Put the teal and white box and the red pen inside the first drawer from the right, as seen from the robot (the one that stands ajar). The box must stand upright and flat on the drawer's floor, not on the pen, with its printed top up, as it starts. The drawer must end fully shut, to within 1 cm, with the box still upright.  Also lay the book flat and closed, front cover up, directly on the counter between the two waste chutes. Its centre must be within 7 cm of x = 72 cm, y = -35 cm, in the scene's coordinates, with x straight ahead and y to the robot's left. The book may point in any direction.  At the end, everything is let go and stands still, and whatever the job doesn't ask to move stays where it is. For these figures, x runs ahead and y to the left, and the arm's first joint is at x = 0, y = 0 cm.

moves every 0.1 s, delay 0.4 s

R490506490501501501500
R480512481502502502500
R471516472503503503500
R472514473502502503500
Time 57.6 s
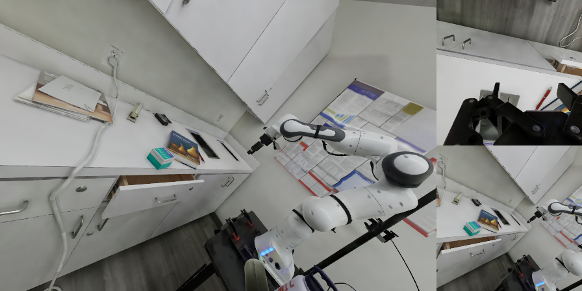C516 R596543458488599504446497416088e676449363

R472514471502503504500
R471514471502503504500
R468515469503504505500
R473512473503503504500
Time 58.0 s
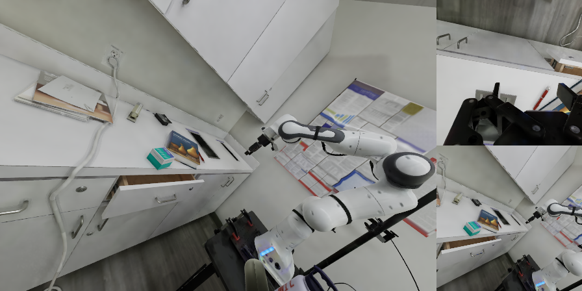C516 R591546454488599506445498416088e675449362

R473513472502504504500
R471514472502504505500
R468516469502504505500
R473514474502503504500
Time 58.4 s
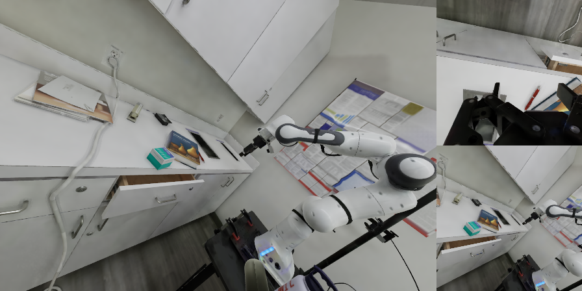C516 R582551446486599508444499417088e674449362

R472515473502503504500
R470516473502504504500
R467518470502504504500
R472515474502503504500
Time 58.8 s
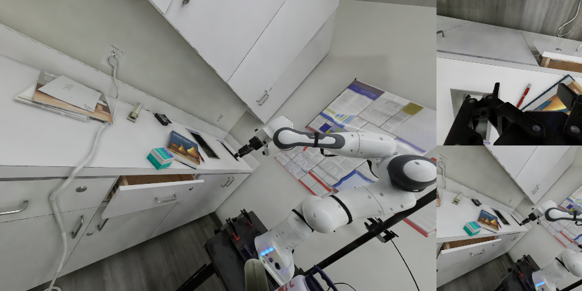C516 R573556437483598512442499419088e673449361

R472516474502503504500
R471516473502503504500
R468518471503504503500
R473515475502503503500
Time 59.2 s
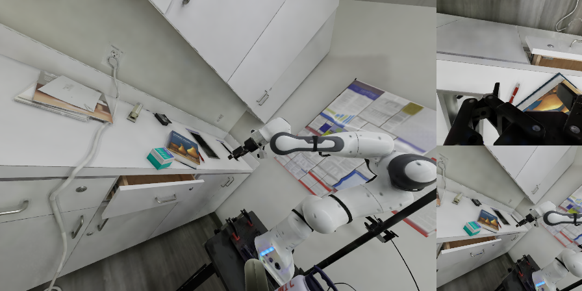C516 R566559430481597514440500420088e670449362

R472516475502503503500
R471516476503503503500
R467518473503503503500
R472515478503503503500
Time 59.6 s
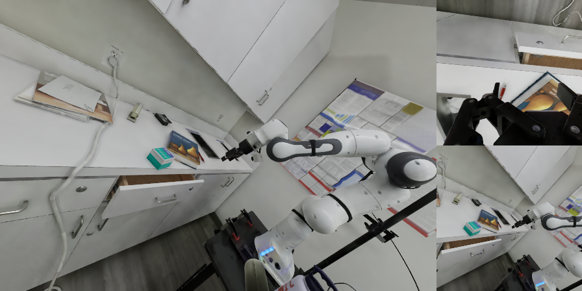C516 R558564422478596516438499422088e665448363

R469515479502503503500
R467514480502503503500
R462515476502504504500
R467513480501503503500
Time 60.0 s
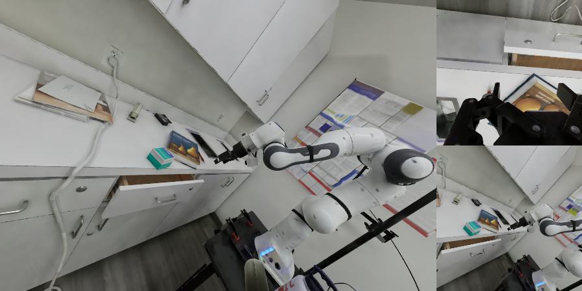C516 R550569413476595520437500423088e659448364

R466514479501503504500
R464515478501503504500
R461517474501504504500
R465514478500503504500
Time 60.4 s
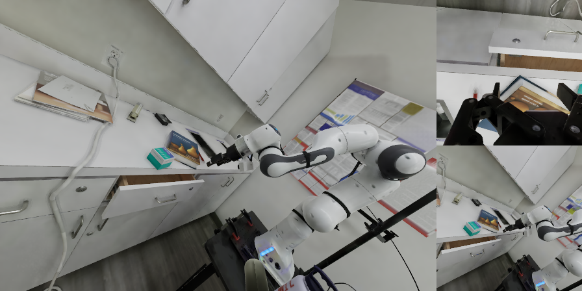C516 R543574405475594523435501424088e652449367

R465517478500503503500
R464519478502504503500
R463521476503504503500
R468518479502504502500
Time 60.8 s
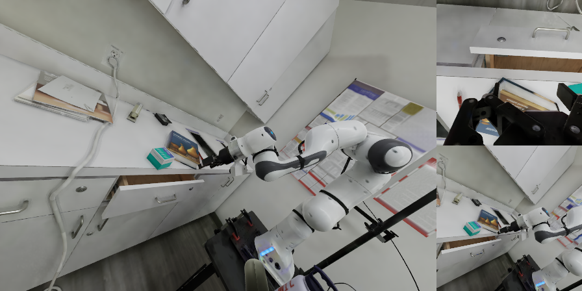C516 R535578398472593526433501426088e644450372

R474521488501503501500
R480522498
R484523504
R486521504
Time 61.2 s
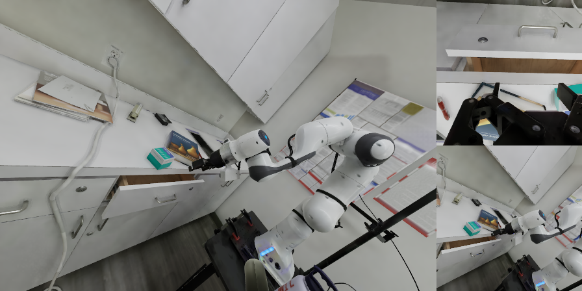C516 R527584391470591528432499427088e636453378

R487518503
R488514502
R489511502
R490509503
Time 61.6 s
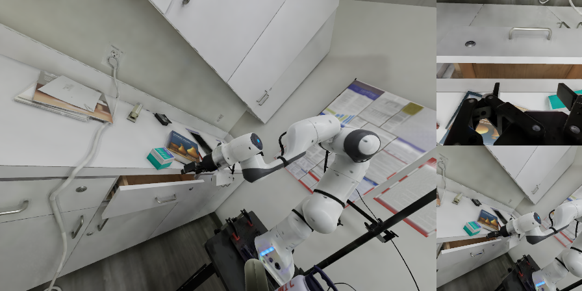C516 R523590388470591527431499428088e629457383

R491508503503501501500
R491508503503501501500
R492507503
R492504502
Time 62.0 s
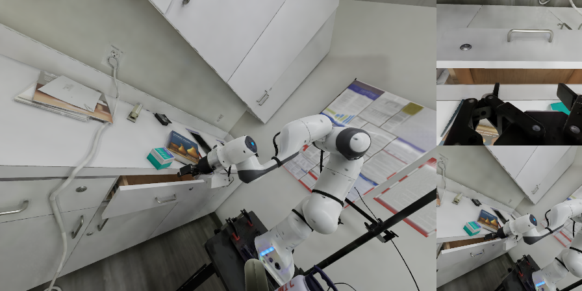C516 R521595389470592527431499428088e625460385

R493501503
R493499503
R494499503
R494499503
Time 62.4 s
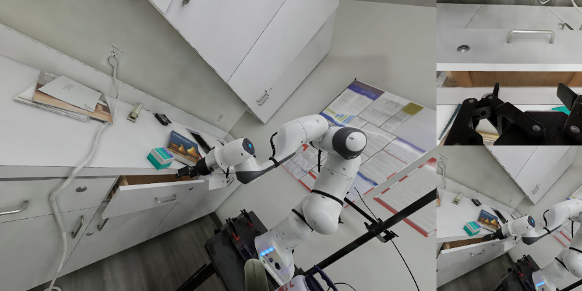C516 R521598389470591527431499428088e622461386

R495499502
R497500501
hold
hold
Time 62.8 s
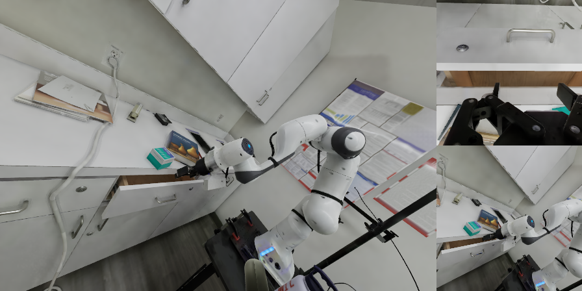C516 R520598389470591528430499428088e622461386

hold
hold
hold
hold
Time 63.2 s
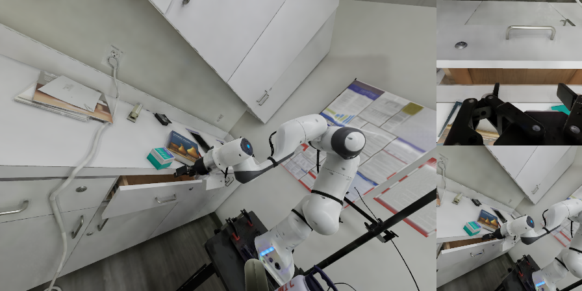C516 R519598389470591530430500428088e621462386

R496513505
R492526510
R490532511
R489534509
R488530505
R488525503
R490519500
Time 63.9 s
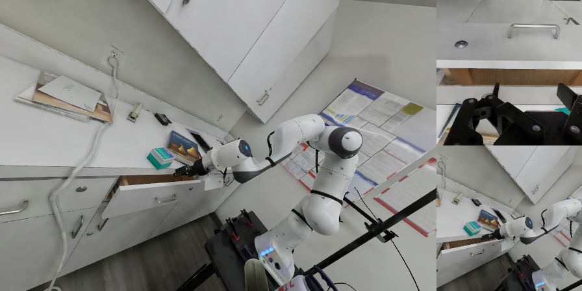C516 R518602392470590531430501429088e618464388

R492516499
R499510493
R504505489
R515501480496500499500
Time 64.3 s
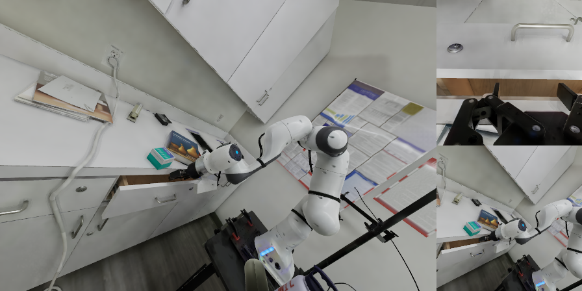C516 R516610395471590531430502429088e613469391

R525500472495499497500
R536501462493500495500
R546501453491500493500
R546500454491499493500
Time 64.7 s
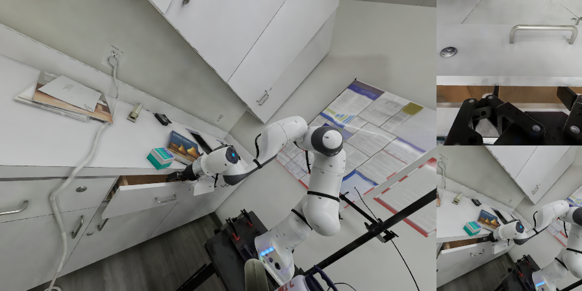C516 R516613395470590531430501429088e611471391

R550500452491499492500
R552499453491499492500
R546498460492499493500
R547498461492498493500
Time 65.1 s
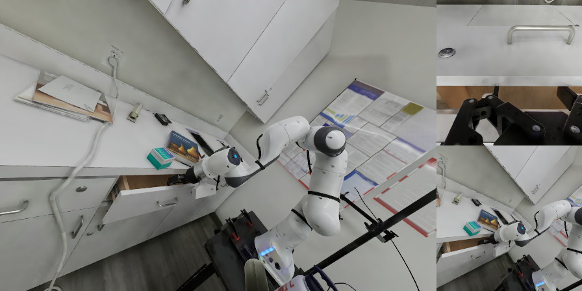C516 R521613388473592528429501429088e612469389

R548497460491498493500
R543496465492498494500
R542496465492499495500
R542496466492499496500
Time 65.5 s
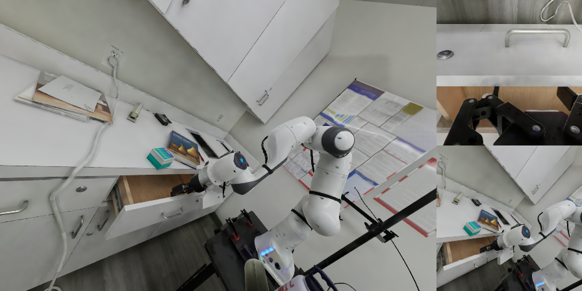C516 R529614379478595524429502430088e614467387

R538495469493499497500
R536495471494499498500
R529486478495498498500
R522477485496498498500
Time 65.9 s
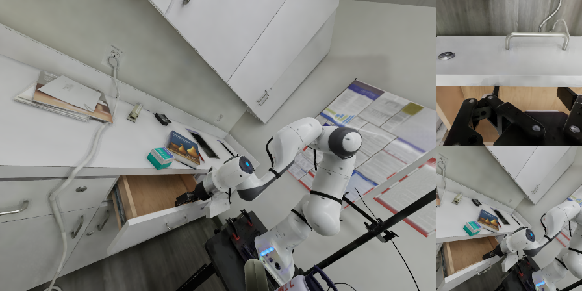C516 R538614370483597520429502429088e617464385

R514456493496496498500
R507439502496495498500
R500425512497493498500
R497419521500492498500
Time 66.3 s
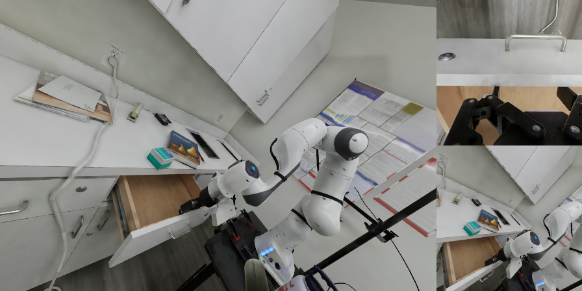C516 R544614364486598516430501429088e620462382

R485425528501490497500
R474433530502489496500
R465453526500489496500
R460470521498490496500
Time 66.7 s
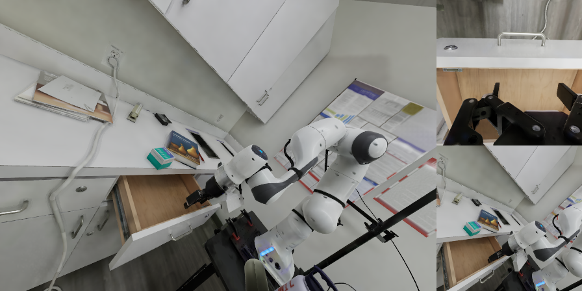C516 R541598361488599508432497427088e631455378

R458484518496491495500
R466495513495493495500
R463499513495493495500
R459499514496492495500
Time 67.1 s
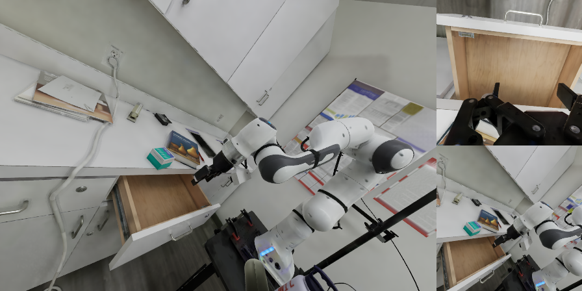C516 R532577369489599510439501421088e639452372

R454497515496492495500
R461498511496493496500
R459498510496493496500
R457497510497492496500
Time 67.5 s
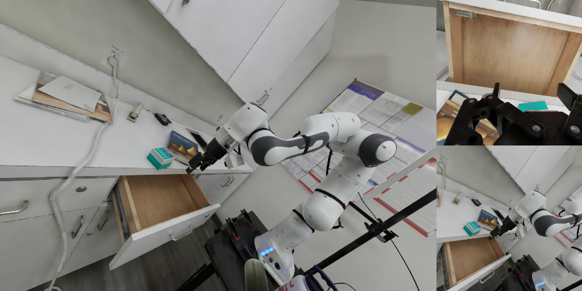C516 R523575373492599507443501418088e633454378

R454495511497492496500
R460496510497493497500
R463497509497493497500
R467498509497493497500
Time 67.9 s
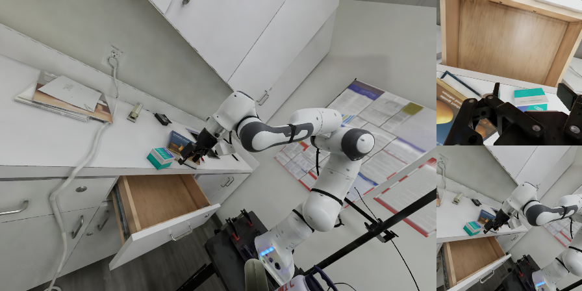C516 R511574378495600505448501415088e623461386

R470497507497494498500
R474496506497495498500
R478496506498495498500
R481496505498495498500
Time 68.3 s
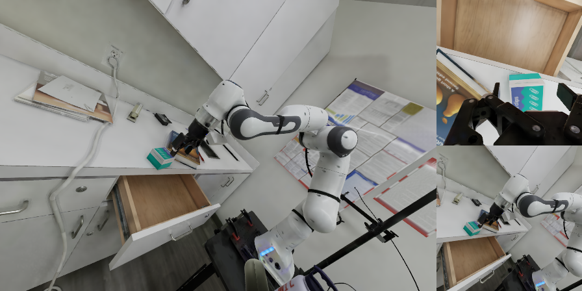C516 R501573380497600503451501413088e616466390

R483496505499495499500
R485496505499496499500
R486496505499496499500
R487496505498496499500
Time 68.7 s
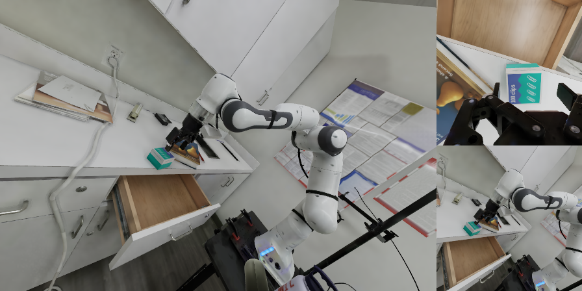C516 R495572382499600501454501411088e611472392

R489496504498496499500
R492497504499496500500
R494497503499497500500
R496497502499497500500
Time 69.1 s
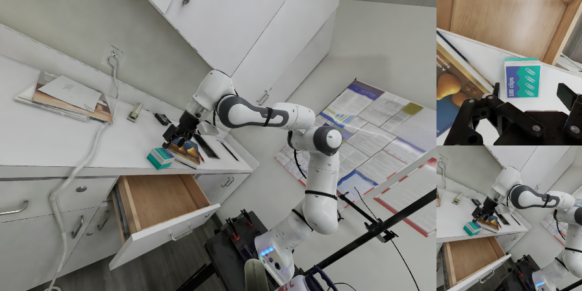C516 R492572383500600501455501411088e608474392

R497497502499497500500
R497497502499497500500
R498497502
R499498501
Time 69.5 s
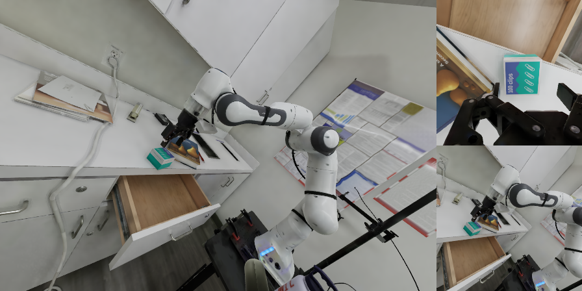C516 R490572384500600501456500410088e607476392

hold
hold
R501500498
R501500498
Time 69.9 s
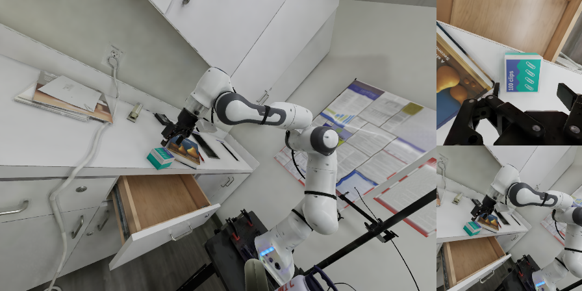C516 R489571384500600501458501409088e606476392

hold
hold
hold
hold
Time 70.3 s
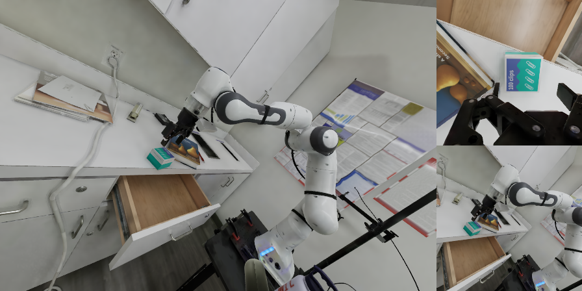C516 R489571384500600500458500409088e606476392

R500515501
R501527501
R500535501
R499529500
R498526500
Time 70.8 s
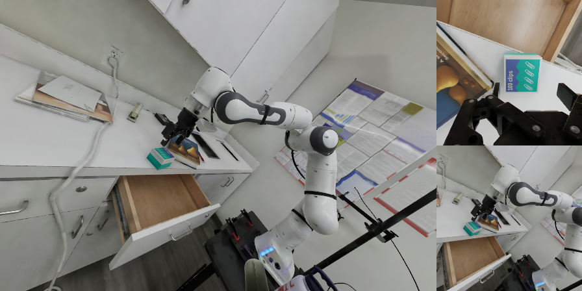C516 R489571384500600500458500409088e606477393

R498522501501499503500
R498520502502499503500
R499518502502499503500
R499516502502499503500
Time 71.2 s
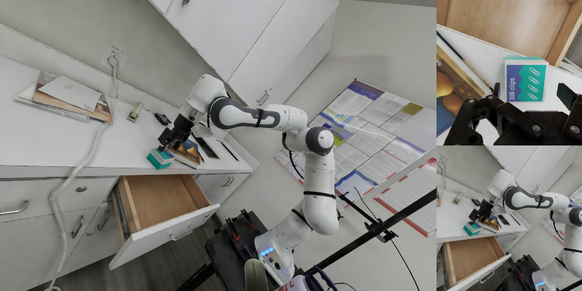C516 R490580384503600498457499410088e604479393

R499514501502499503500
R498513502502499503500
R498513502502499503500
R498513502502499503500
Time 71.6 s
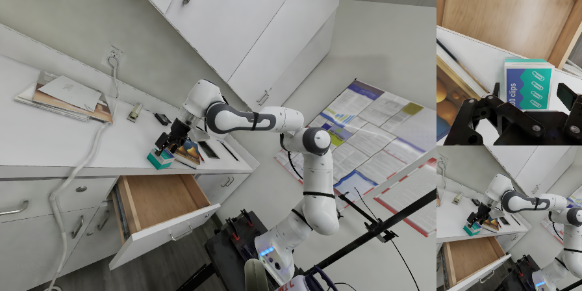C516 R490584384503600498458499409088e603481394

R498511501502499503500
R499508501502499503500
R499505501502499503500
R498503501502499503500
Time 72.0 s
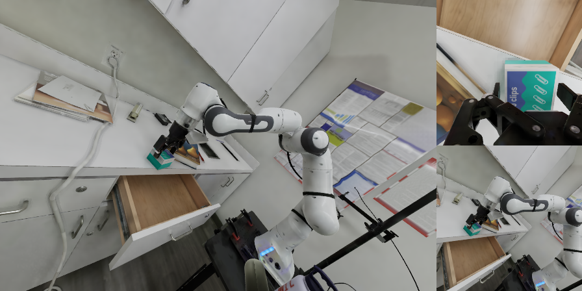C516 R490587384503600498458499409088e602482394

R498503501502499503500
R498503501502499503500
R500503501502499503500
R501502501
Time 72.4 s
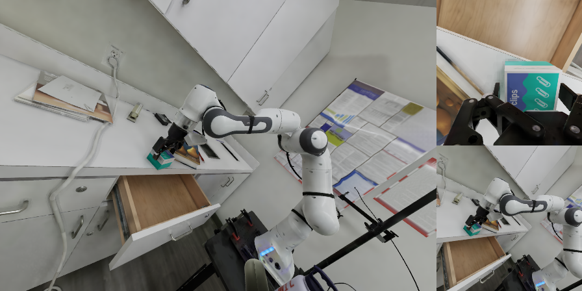C516 R490589384503600498458499409088e601483394

R502500501
R503498502
R502496502
R502496502
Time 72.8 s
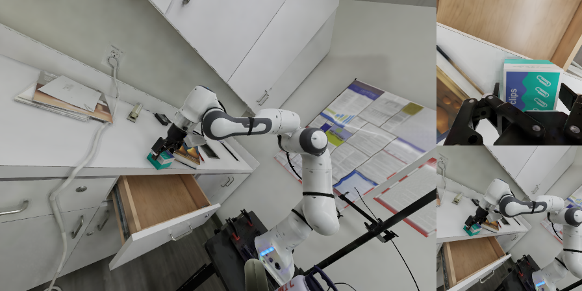C516 R489590384501600499460499408088e601483394

R502497501
R502498500
hold
hold
